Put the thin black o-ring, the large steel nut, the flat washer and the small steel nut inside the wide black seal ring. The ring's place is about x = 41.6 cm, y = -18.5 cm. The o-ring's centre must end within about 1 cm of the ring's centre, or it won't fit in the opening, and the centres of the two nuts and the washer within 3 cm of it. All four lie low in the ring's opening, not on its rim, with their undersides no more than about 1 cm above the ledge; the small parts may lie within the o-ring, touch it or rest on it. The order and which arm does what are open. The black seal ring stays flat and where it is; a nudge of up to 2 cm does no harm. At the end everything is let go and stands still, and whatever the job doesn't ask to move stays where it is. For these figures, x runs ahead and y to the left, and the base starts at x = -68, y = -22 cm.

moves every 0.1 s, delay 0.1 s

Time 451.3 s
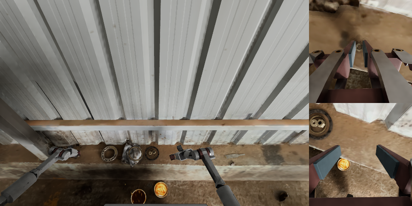C546 R538744360485588544594498534067e583659244 L362760366492593536596498526014e369649257 E500545

L500487496
L500487496
L500492498
hold
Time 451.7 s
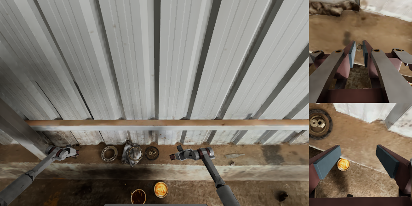C546 R538744360485588544594498534067e583659244 L363755364492593536596498526014e367649253 E500545

hold
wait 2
L525501501499504500500e507503503
L588499503496513499500e526510511
L657486505495523499500e550516521
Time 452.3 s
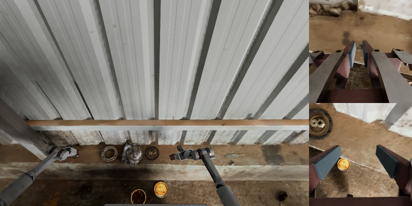C546 R538744360485588544594498535067e583659244 L370754363492594534598500522014e369649254 E500545

L606486504498516499500e535510514
L620470504500518500500e542509517
L657444500502524503500e561508525
L608459502503516500500e541505515
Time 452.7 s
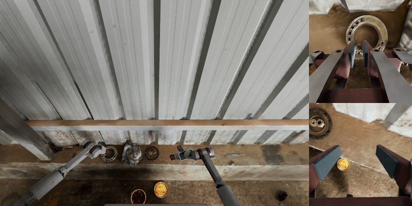C546 R538744360485588544594498535067e583659244 L426744363500595531600502492014e386654260 E500545

L580459500504512500500e533501513
L568460497504510501500e529500511
L544476499503506499500e518500506
L505496501
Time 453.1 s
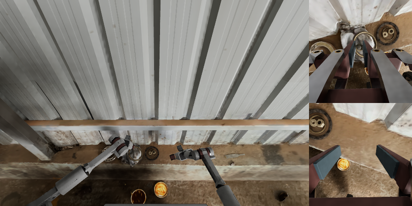C546 R538744360485588544594498534067e583659244 L463727364508593536597502474014e402655266 E500545

hold
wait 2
L505504501e504500502
L516513503500501500500e512499506
L530523506500503500500e521498510
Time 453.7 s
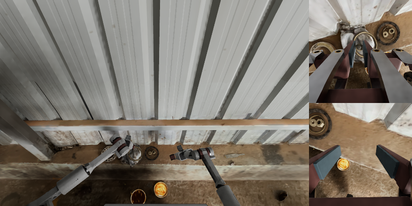C546 R538744360485588544594498534067e583659244 L463729364506593536596504474014e404655267 E500545

L542529507500505500500e530496513
L548532505500507500500e535494515
L551532503501507499500e536492515
L549530501501507500500e536490515
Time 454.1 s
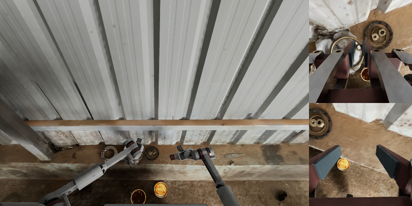C546 R538744360485588544594498534067e583659244 L480742366510593536594503466014e416653272 E500545

L541524498500507501500e532490513
L533516498500506500500e525491510
L520509499501504500500e515495506
L508504500e505498502
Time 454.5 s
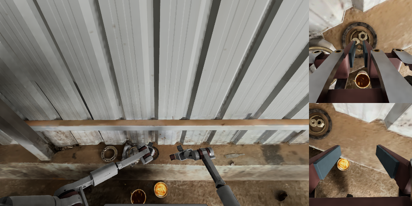C546 R538744360485588544594498534067e583659244 L495751366513593536591504458014e427649277 E500545

L502501499
hold
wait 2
L501506501
L501512501
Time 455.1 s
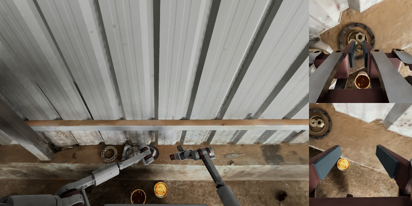C546 R538744360485588544594498534067e583659244 L497752366513592536590504457014e429648278 E500545

L501514501
L502514501
L502513502e505493511
L501510501e503494510
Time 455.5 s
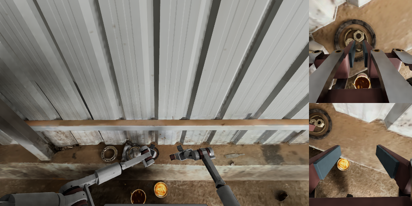C546 R538744360485588544594498534067e583659244 L498757366513592536590504457014e432647279 E500545

L500506501
L500505500
L500502501500500500514
L499501500500500500511
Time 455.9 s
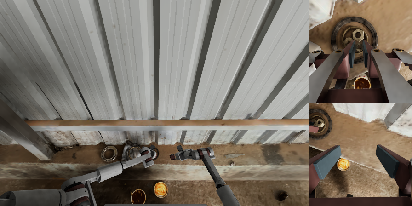C546 R538744360485588544594498534067e583659244 L497760366513592536590504457016e433645282 E500545

L500500500500500500507
hold
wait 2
L500495500
L500490500
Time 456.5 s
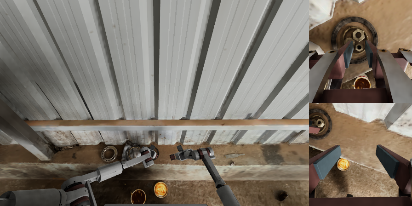C546 R538744360485588544594498534067e583659244 L498760367513592536590504457025e432645282 E500545

L499489499500500500526
L499488498500500500526
L499487497500500500517
L499487498
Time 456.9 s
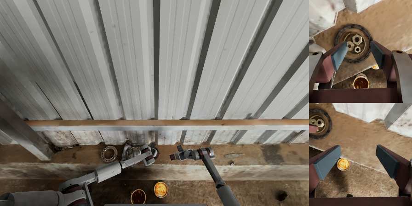C546 R538744360485588544594498534067e583659244 L499753367514592537590504457049e430647280 E500545

L499487498
L500493499
hold
hold
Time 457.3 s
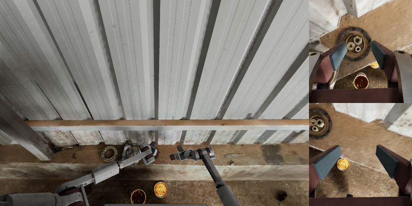C546 R538744360485588544594498534067e583659244 L499749366514592537590504457050e428648279 E500545

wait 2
L506497495500501498500e501504493
L517487487501501496500e507512473
L518477480503500495500e515518452
L502473479503497495500e518519437
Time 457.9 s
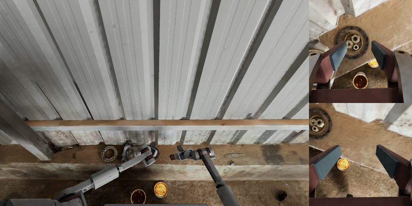C546 R538744360485588544594498534067e583659244 L501746363516591538590502456050e429651271 E500545

L478477480502493498500e520515433
L461486481502491501500e517509440
L466495486500493502500e511504460
L485500492499497501500e505501484
